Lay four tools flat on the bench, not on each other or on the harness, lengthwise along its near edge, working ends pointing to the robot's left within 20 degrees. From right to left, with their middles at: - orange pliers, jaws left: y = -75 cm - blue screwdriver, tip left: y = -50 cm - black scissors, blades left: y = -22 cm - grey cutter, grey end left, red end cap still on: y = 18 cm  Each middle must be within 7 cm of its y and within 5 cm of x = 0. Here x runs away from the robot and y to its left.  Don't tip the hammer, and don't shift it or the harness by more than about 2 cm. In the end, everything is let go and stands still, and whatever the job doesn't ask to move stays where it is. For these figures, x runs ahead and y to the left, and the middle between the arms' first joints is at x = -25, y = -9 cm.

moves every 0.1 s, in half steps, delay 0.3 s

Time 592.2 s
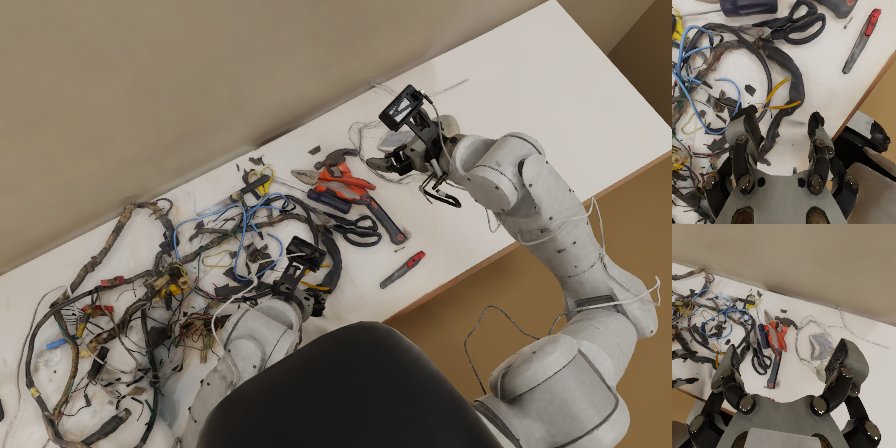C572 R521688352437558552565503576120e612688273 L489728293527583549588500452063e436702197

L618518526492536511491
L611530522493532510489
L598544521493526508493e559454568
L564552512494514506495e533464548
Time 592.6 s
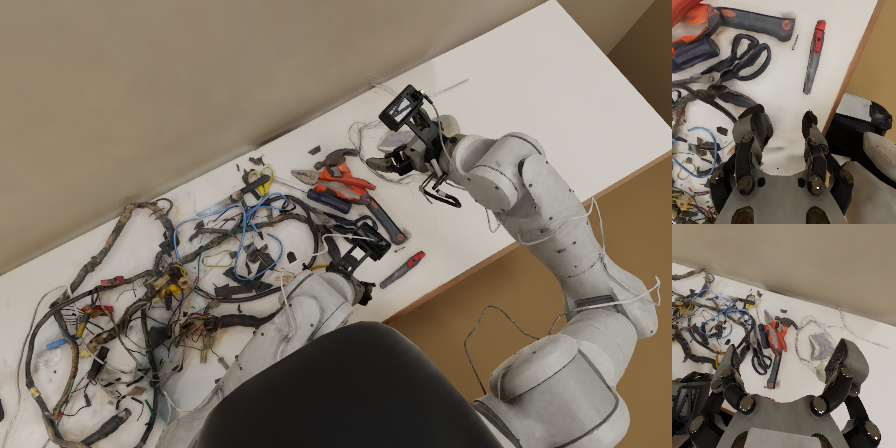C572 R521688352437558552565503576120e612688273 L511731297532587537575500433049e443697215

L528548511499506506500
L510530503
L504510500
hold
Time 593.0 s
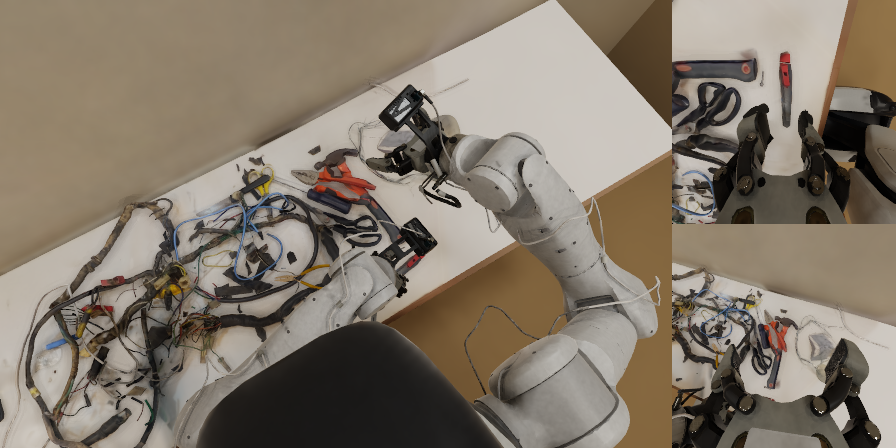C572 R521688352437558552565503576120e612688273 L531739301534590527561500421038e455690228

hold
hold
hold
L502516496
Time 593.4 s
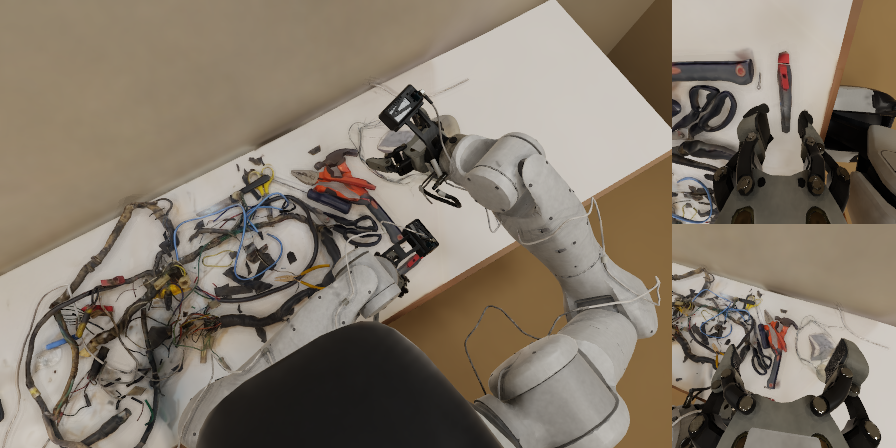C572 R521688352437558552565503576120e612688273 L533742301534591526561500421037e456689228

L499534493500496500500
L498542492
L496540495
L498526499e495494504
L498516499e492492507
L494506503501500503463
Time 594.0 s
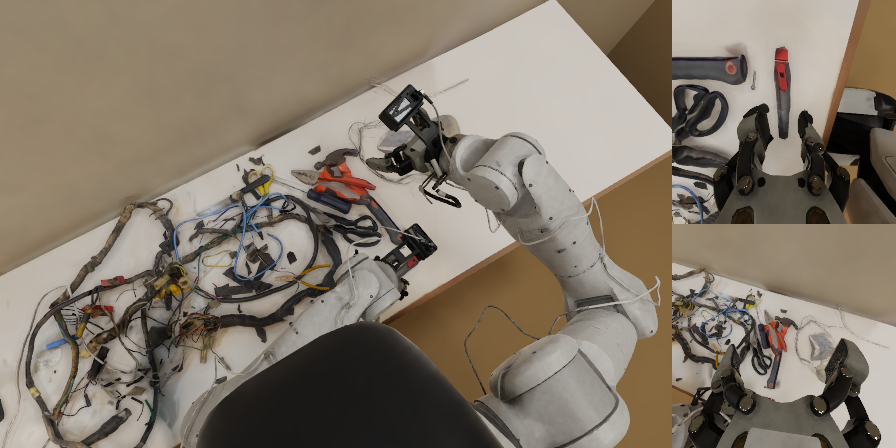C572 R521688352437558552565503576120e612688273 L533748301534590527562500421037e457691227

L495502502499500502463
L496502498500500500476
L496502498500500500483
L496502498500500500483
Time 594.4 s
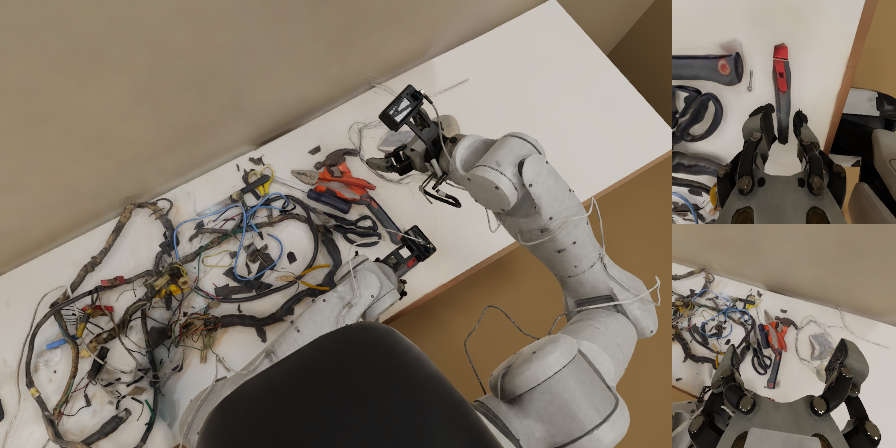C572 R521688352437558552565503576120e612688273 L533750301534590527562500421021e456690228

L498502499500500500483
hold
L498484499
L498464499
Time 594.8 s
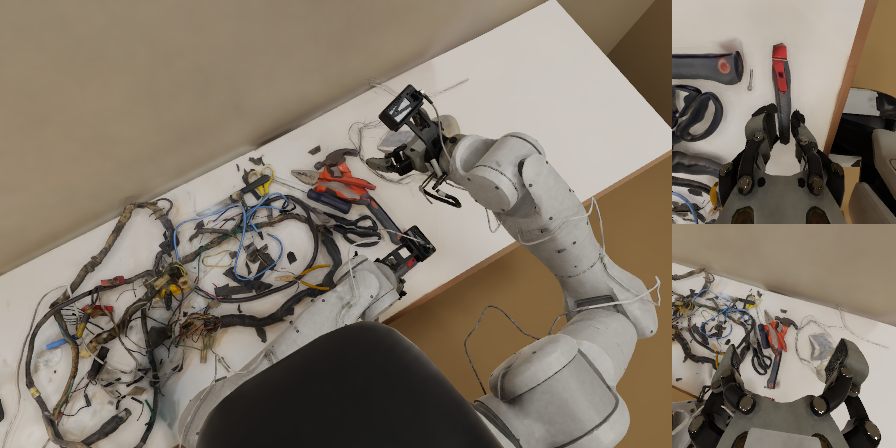C572 R521688352437558552565503576120e612688273 L533750301534590527562500421017e456690228

L503442504
L503432506
L503440506
L503452506e482470524
L503472504e485474519
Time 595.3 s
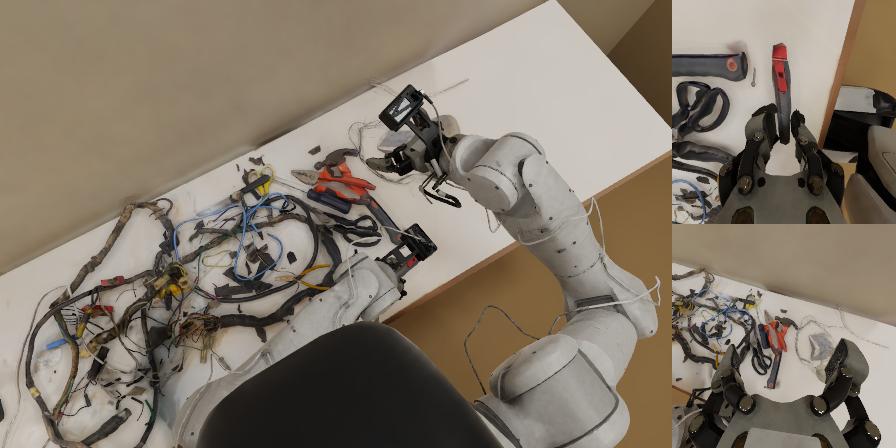C572 R521688352437558552565503576120e612688273 L532744300533591526562500421017e454689229

L496486507
L501496503
L504496502
L502496501
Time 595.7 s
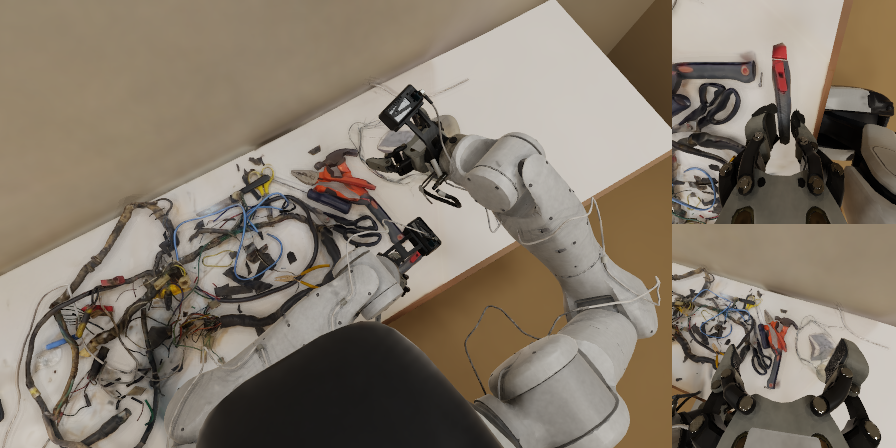C572 R521688352437558552565503576120e612688273 L533737300534590526562500421017e452685231

L502496501
L502496501
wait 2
L482498488
L463498475
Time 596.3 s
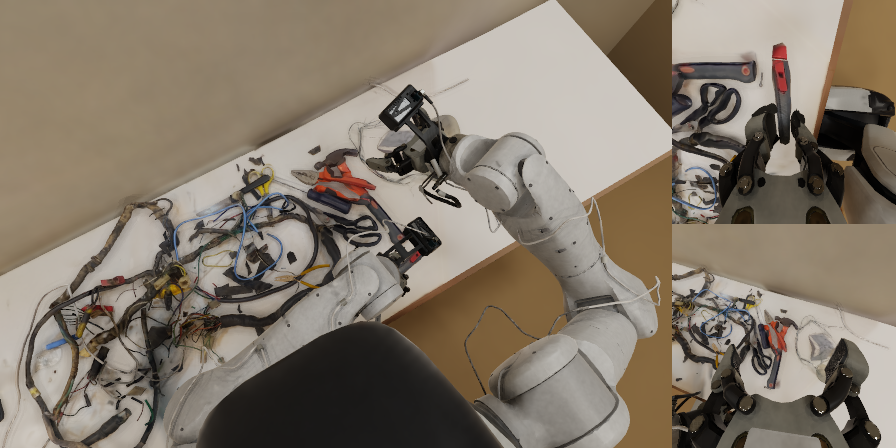C572 R521688352437558552565503576120e612688273 L533736300533590527562500421017e451685231

L437502457
L424502443498504499490e410500465
L409502432e393492453
L398500433501504503490
L398500428
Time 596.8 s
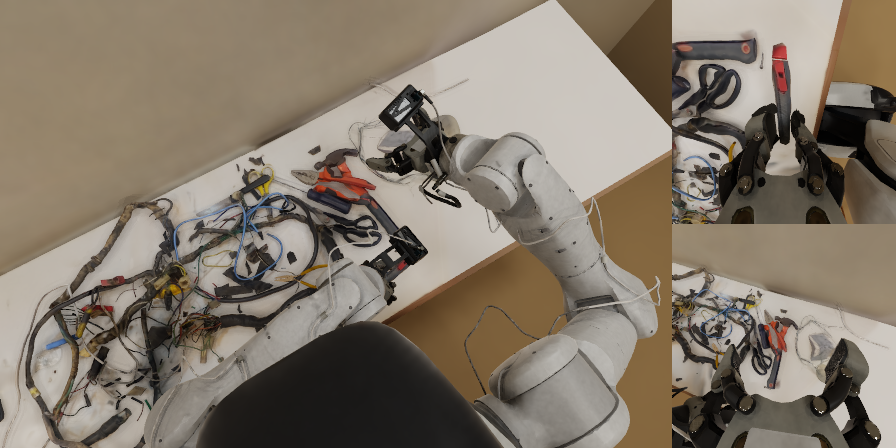C572 R521688352437558552565503576120e612688273 L526736296533590527562501421017e445687228

L400500425500506500490
L400500425
L397500426500504500490e411464408
L397500426e418454403
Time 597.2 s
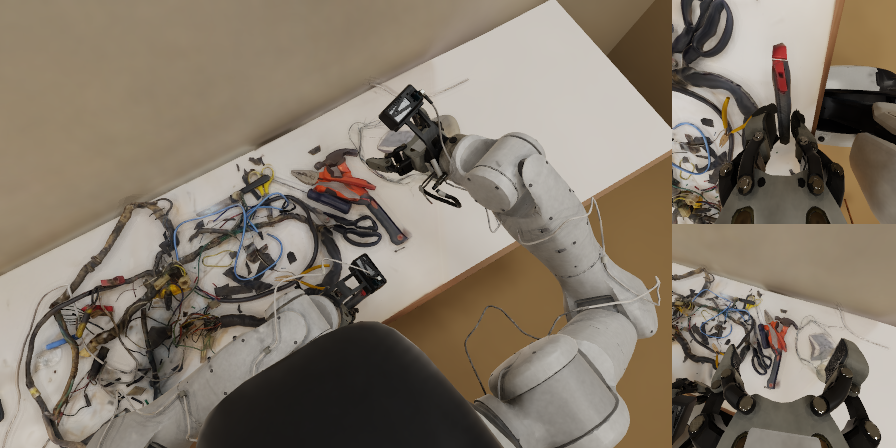C572 R521688352437558552565503576120e612688273 L504736281534590526559501419017e421685214

L396500427499504502490
L397500426
L397500426500504500490
L396502423
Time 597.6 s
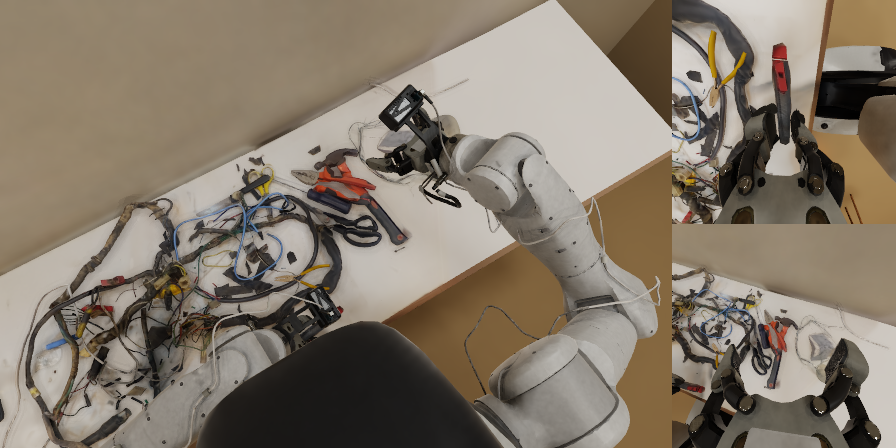C572 R521688352437558552565503576120e612688273 L486736268535590525557501418017e406679198

L395502425497502501490
L395502425497502501490
L394500427499502502490
L395502425498502504490
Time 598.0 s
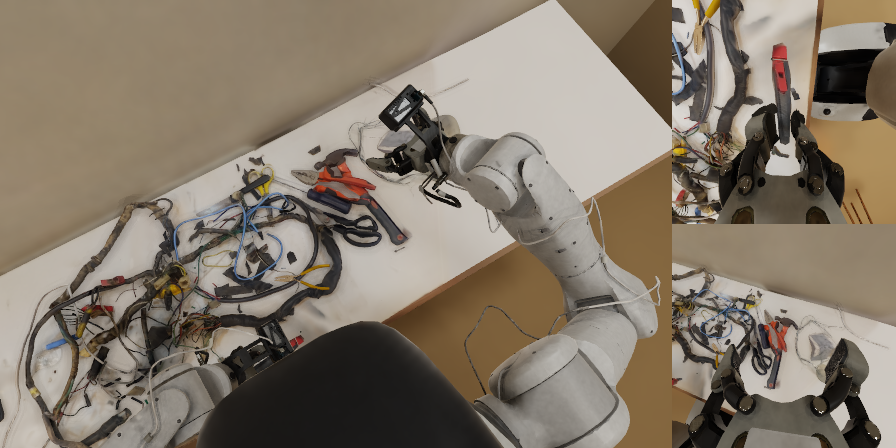C572 R521688352437558552565503576120e612688273 L463736252536590524554501416017e396666172

L395502425497502501490
L395504425497502501490
L392508426
L418530442497500501490
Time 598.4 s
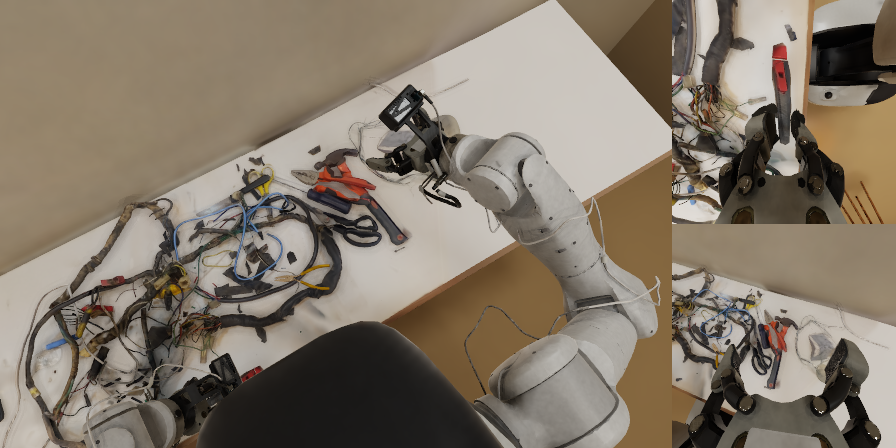C572 R521688352437558552565503576120e612688273 L445735239537590523551501414017e395652155

L440552456
L475562475
L493560487
L503546495
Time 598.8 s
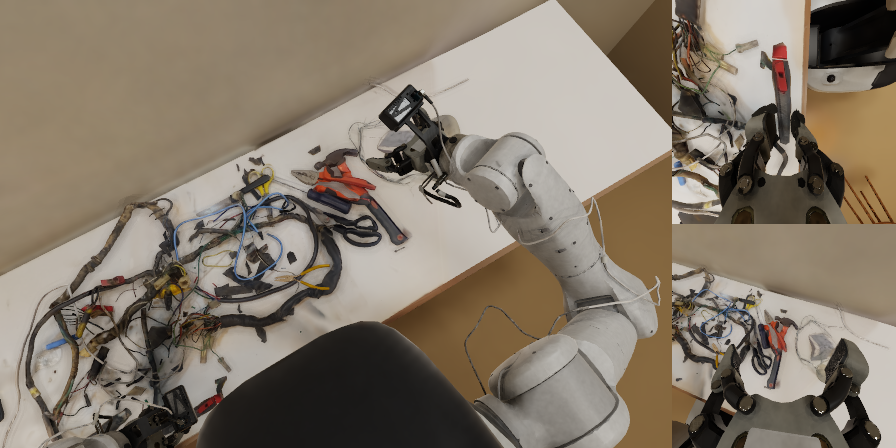C572 R521688352437558552565503576120e612688273 L425739226537590523550502413017e398641144

L500532496
L501516498498500499517
L502506496500500500517
L500502496500500500514
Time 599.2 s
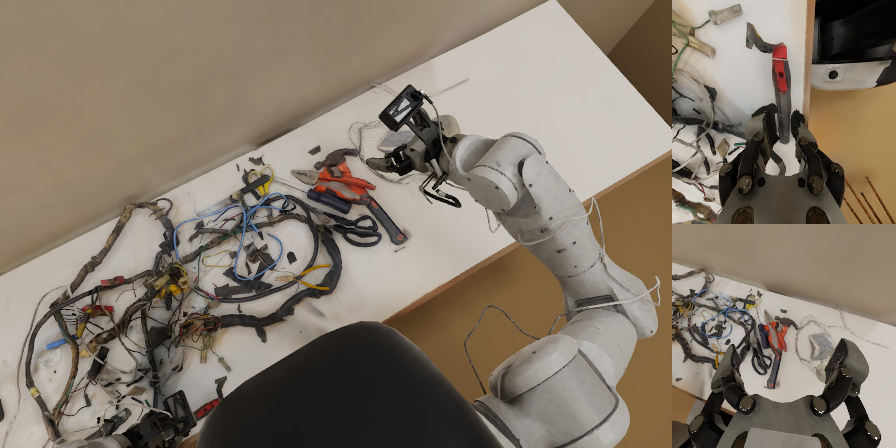C572 R521688352437558552565503576120e612688273 L422749223537590522550501413017e397644145

L500502496
L500502496
L500502496
L499502497
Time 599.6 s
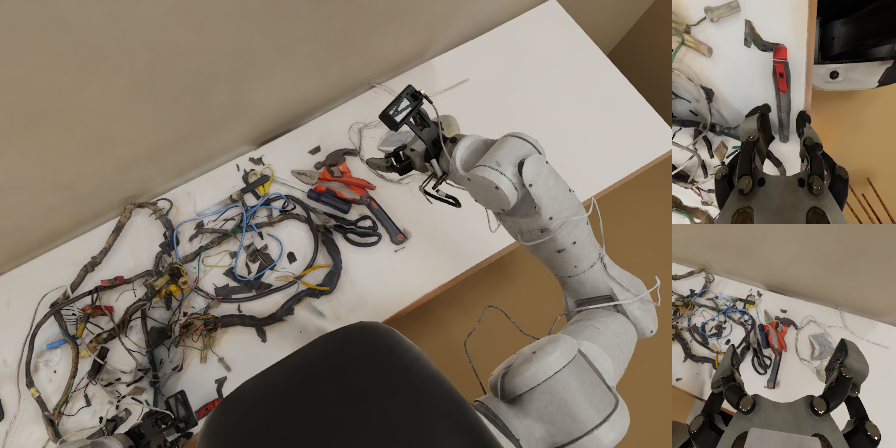C572 R521688352437558552565503576120e612688273 L423750224537590522550501413032e397645146

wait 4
L500488500500500500510
L500474500500500500510
L499452502500500500525
L498440504502500501520
L497434505503502504532
L499434506501502503522
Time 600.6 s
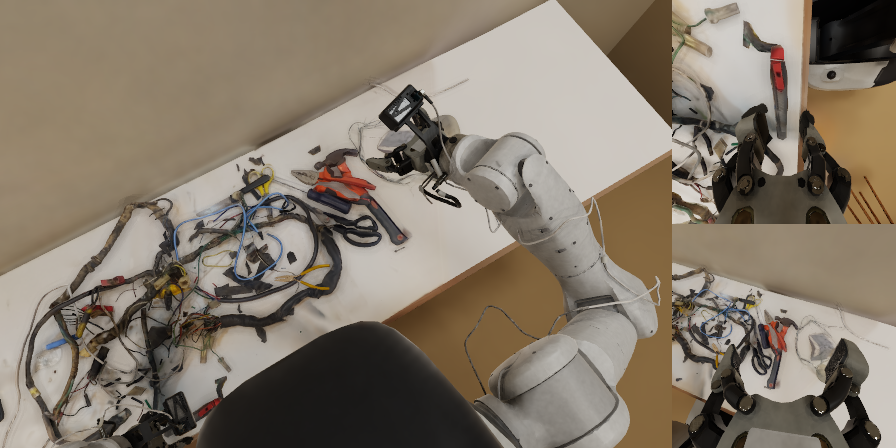C572 R521688352437558552565503576120e612688273 L423747222537590521550499413045e398643145

L499440506502500501526
L497448505504500502516
L498464504502500501515
L500474504502502501507
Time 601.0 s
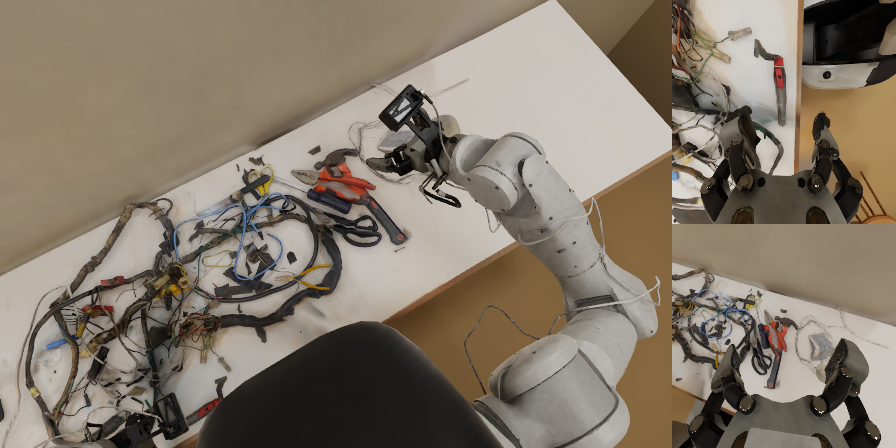C572 R521688352437558552565503576120e612688273 L423735222537591521550499413082e399637141

L498486504
L498492504
L499496502
hold
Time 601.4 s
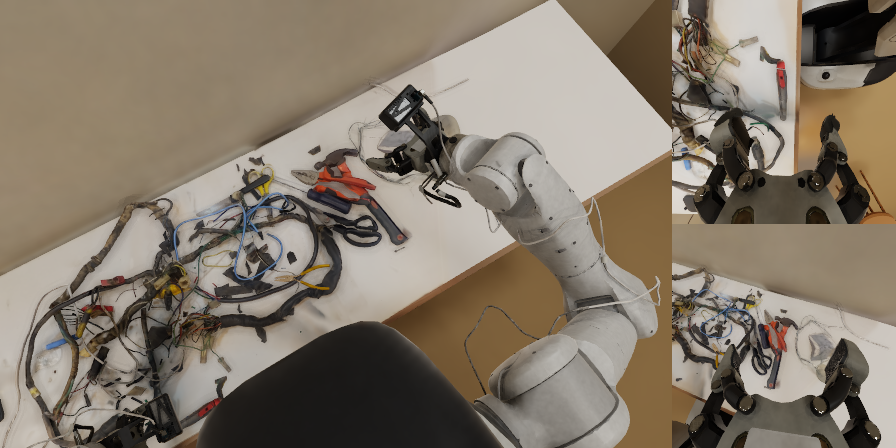C572 R521688352437558552565503576120e612688273 L423728223537591521550500413099e401634139

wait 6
R502504501e502498501
R510512503497500496500e509490500
R519526506493500492500e519476503
R533538511492500486500e527462505
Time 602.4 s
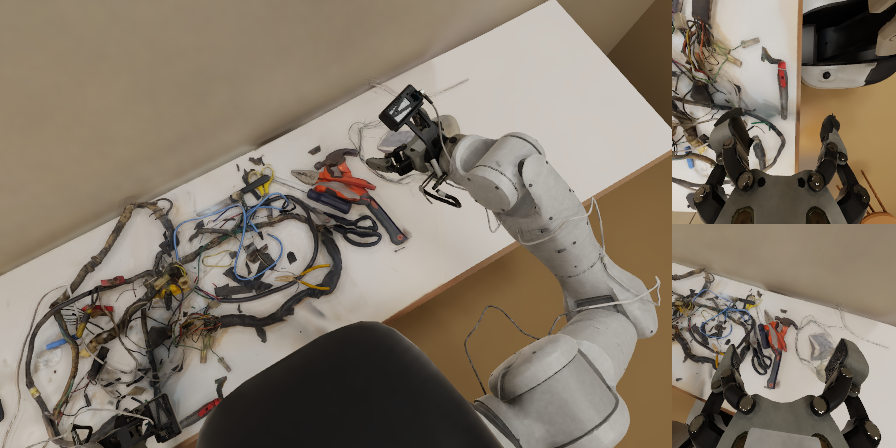C572 R521688352437558552565503576120e613687273 L423727223537591522549501413099e401634139

R542550514489500483500e533450507
R553556515485502481500e536436508
R561560517483502477500e536424513
R566560520482502474500e532412520
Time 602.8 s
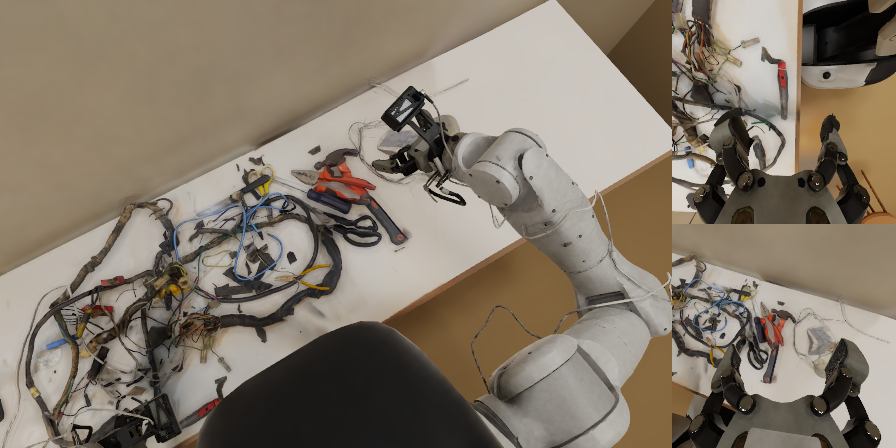C572 R525694353440564548565503576120e616682274 L423727223537591522549501413099e401634139

R572556523482504474500e525404525
R571552525483504473500e515396531
R569542528484504471500e501390537
R561534531486502472500e484388546
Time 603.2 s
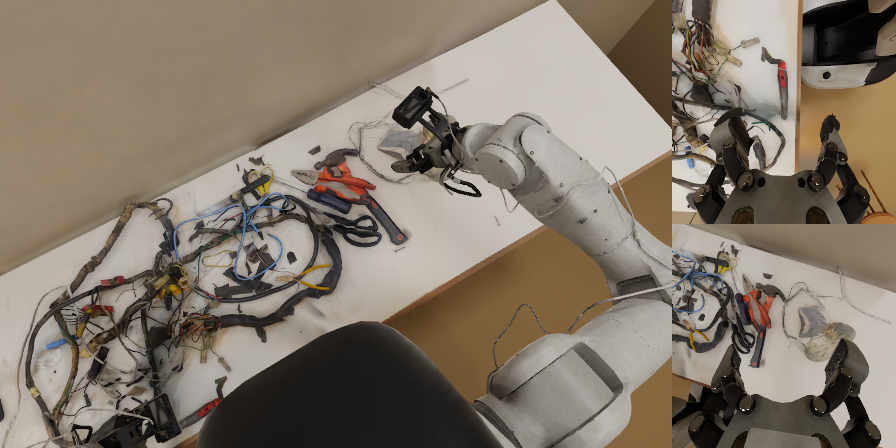C572 R537705356451577540566502575120e623666277 L423727223537591522549501413099e401634139

R547528535488502473500e467388553
R531520540489502474500e448392558
R512516541489500474500e427402563
R487514541492496477500e410416565
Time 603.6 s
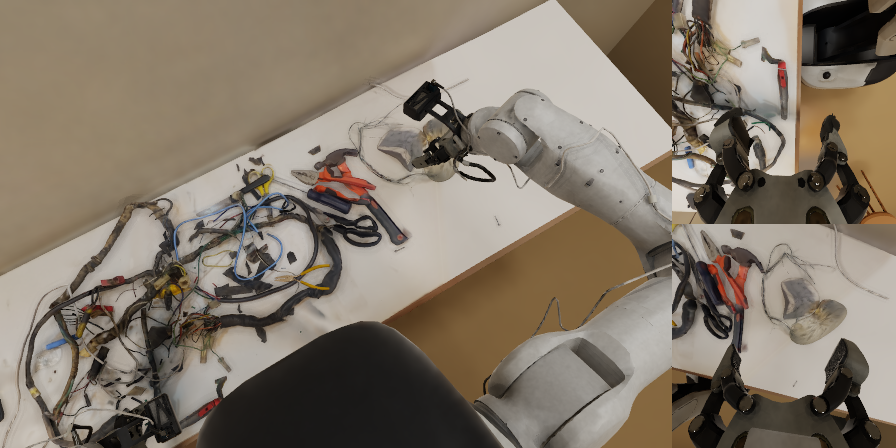C572 R549712362467589532567498574120e622645284 L423727223537591522549501413099e401634139

R460514540495494479500e395430563
R437520536496492482500e383448560
R412526527496490486500e375466555
R393534517496488491500e369482547
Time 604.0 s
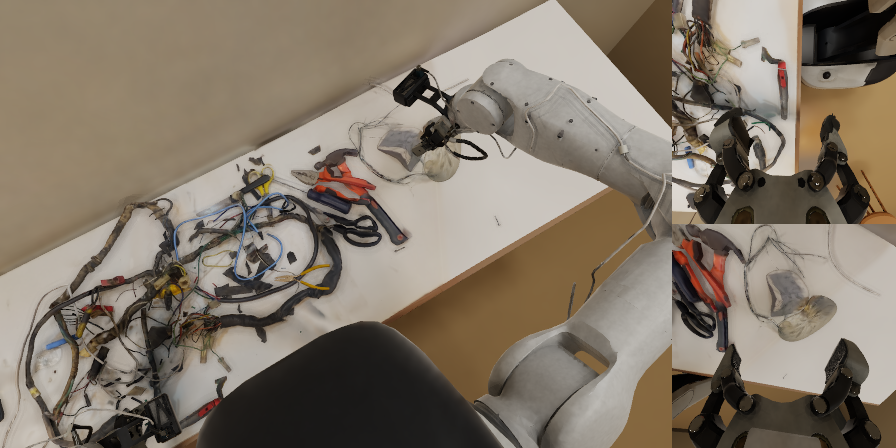C572 R549715369481595526566493575120e607627296 L423727223537591522549501413099e401634139

R376540503497486494500e367496539
R365548488497484496500e368510529
R357556474496484500500e373522520
R355560460495484502500e381532510
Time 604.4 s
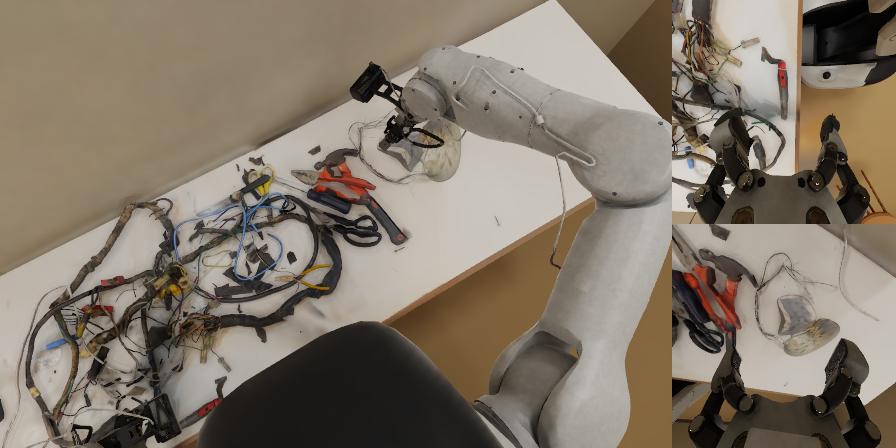C572 R530719374486597522561491579120e582620307 L423727223537591522549501413099e401634139

R359560449494484503500e390536502
R369556440493484505500e403536495
R383552439494486506500e416536491
R399546438494490506500e432532488
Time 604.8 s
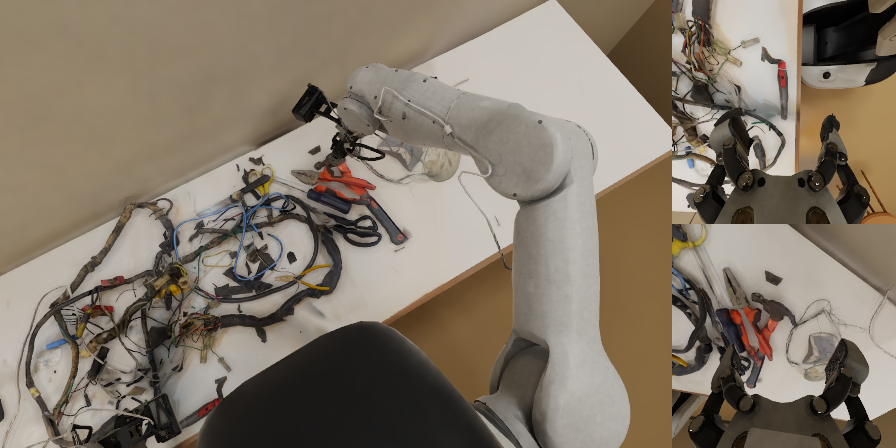C572 R502729369483597517552494585120e558624310 L423727223537591522549501413099e401634139

R419538444493492505500e445528488
R441526459495494504500e460522490
R465516476e478512495
R485506490e490506497
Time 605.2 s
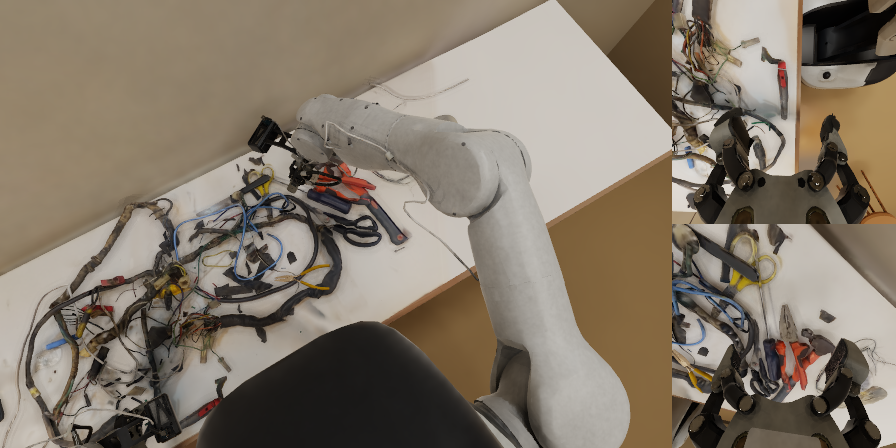C572 R479739357478597511545500589120e542630309 L423727223537591522549501413099e401634139

R496502498
hold
hold
hold
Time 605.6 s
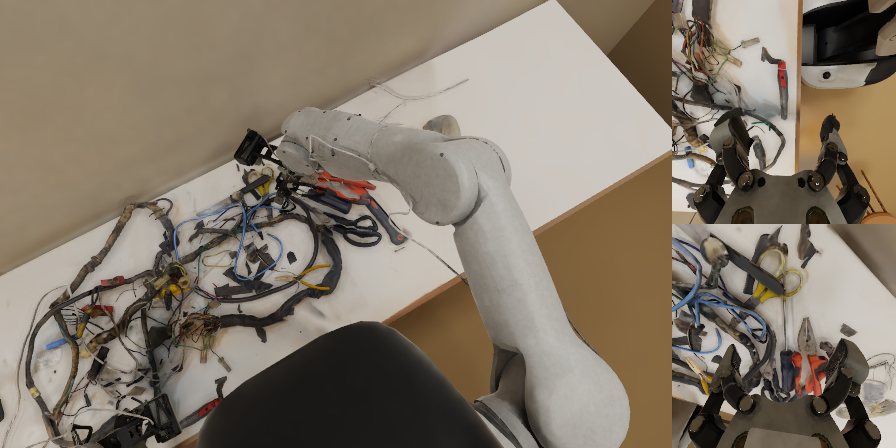C572 R473742352476597509543502590120e538633307 L423727223537591522549501413099e401634139

R500502500500498500467
R501504498500498500467
R503506499500498500460
R505508498500498500466
R506510497498500499460
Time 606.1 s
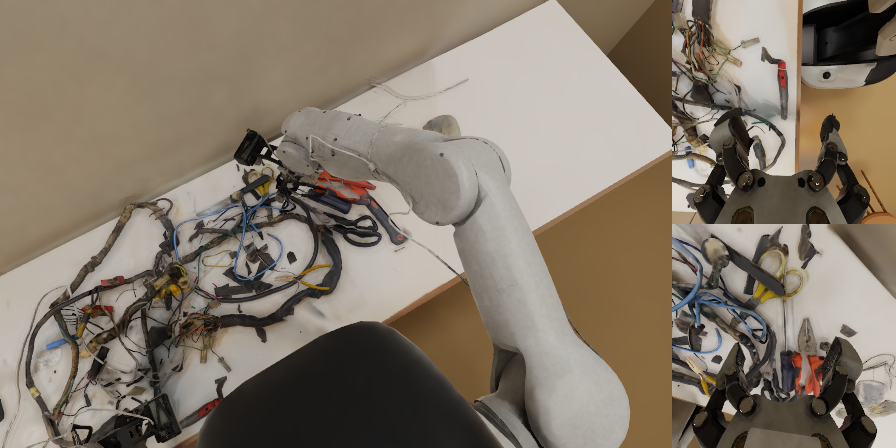C572 R473742352476597509543502590101e538633307 L423727223537591522549501413099e401634139

R508510498498500499465
R505510498500500500460
R504510502500500500473
R503514499498500499486e489504496
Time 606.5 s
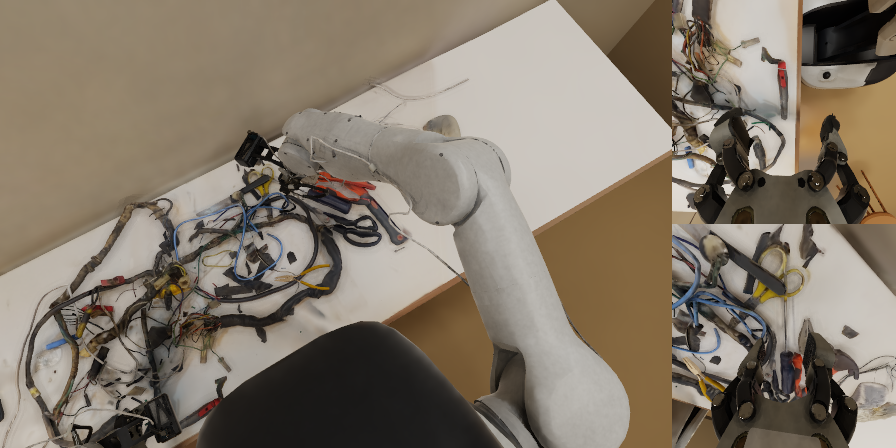C572 R473743352476597509542502591047e538633307 L423727223537591522549501413099e401634139

R503514499e487504495
R502518501
R504524502
R503528499
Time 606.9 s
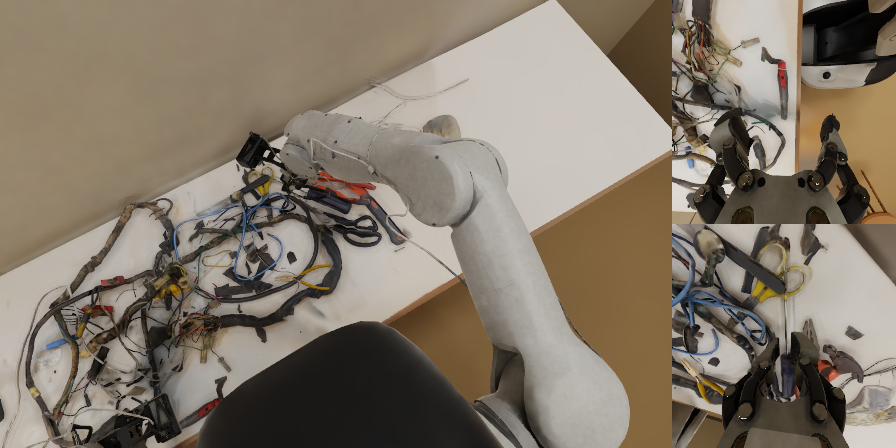C572 R474745352475597508542503590014e537634307 L423727223537591522549501413099e401634139

R503528499
R501522498
R501516498
R500512500
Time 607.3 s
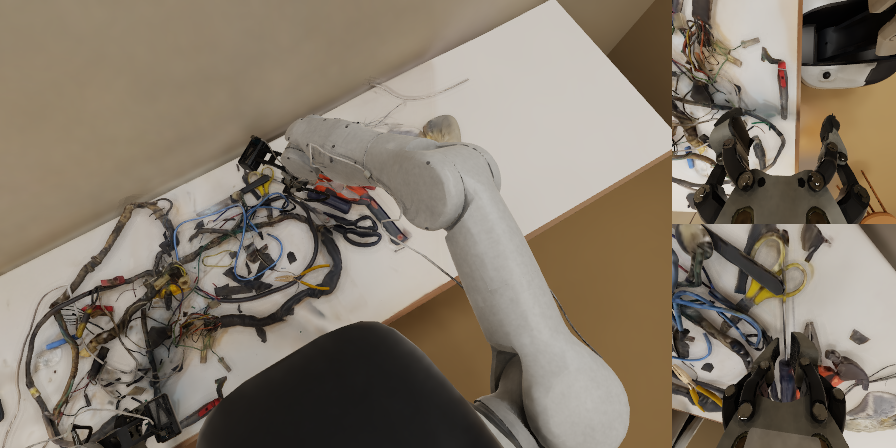C572 R474749352475597509543503590014e536637307 L423727223537591522549501413099e401634139

R502510501e486502492
R502506501501498498486e486496492
R504500502504498497486
R502498501502500501495
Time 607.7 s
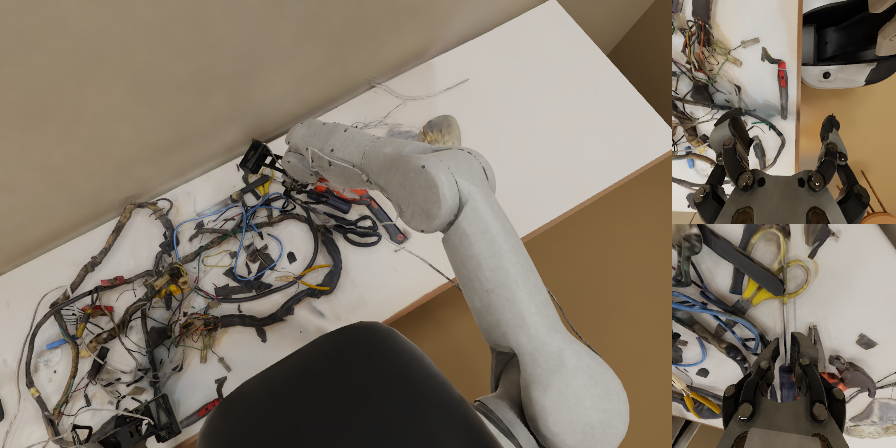C572 R474752352475597508543503590014e535639307 L423727223537591522549501413099e401634139

hold
hold
hold
hold
